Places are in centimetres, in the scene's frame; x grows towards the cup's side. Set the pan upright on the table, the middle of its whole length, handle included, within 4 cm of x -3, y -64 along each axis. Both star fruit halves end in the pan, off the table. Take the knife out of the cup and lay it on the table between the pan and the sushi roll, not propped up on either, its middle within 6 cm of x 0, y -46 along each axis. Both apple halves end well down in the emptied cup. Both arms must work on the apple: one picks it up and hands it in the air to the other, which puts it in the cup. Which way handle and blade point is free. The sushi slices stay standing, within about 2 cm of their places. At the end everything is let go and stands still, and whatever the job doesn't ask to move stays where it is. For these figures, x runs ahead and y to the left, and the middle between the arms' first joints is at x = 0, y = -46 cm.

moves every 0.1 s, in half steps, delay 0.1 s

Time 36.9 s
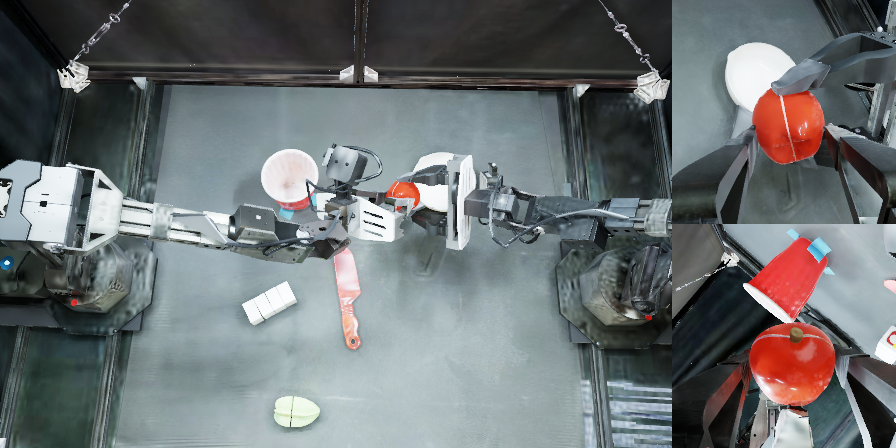C573 R527723335415542531506567426052 L527719334567553552574448457044

hold
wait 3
R500498500500500500516
R500502500500500500516
R500500500500500500511
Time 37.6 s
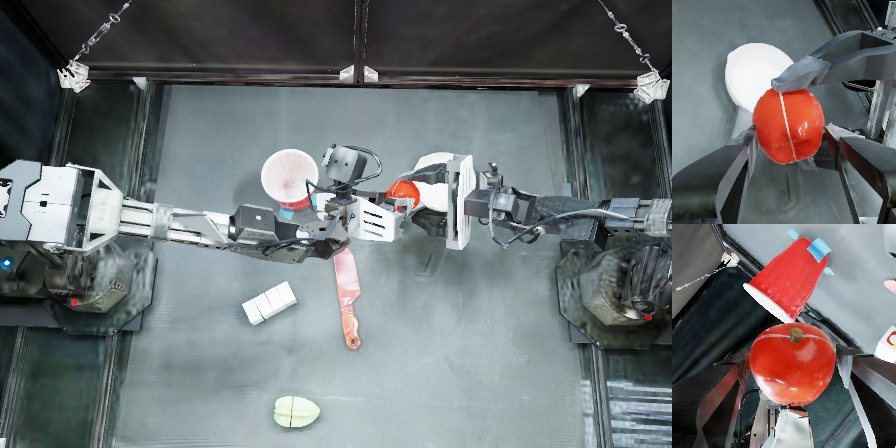C573 R527723335415542531506567426061 L527719334567553552574448458044

hold
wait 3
R519492493 L478498495
R538482487 L457494492
R550482486501500494500 L436480499504496509500
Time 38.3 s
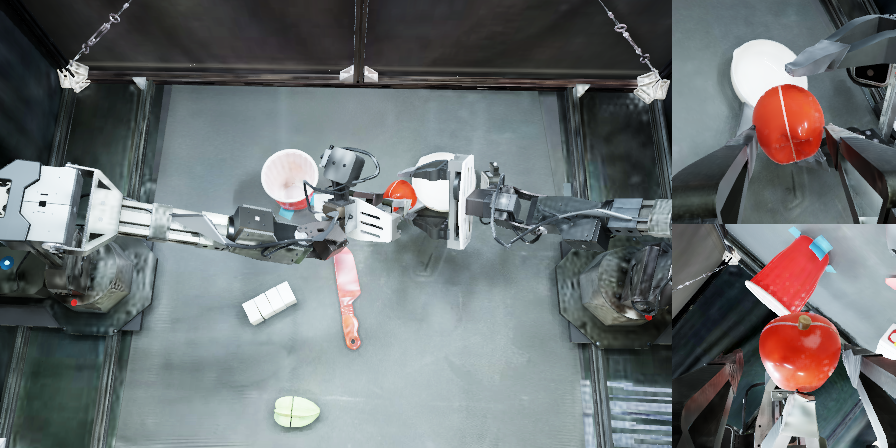C573 R528721335415542531506568427067 L525721333566554552575449458044

R551490490498502490500 L425468505508494519500
R534510506496504472500 L414466520505488538500
R520528522496506456500 L409468532500484551500
R505534532493504442500 L410470536487486557500
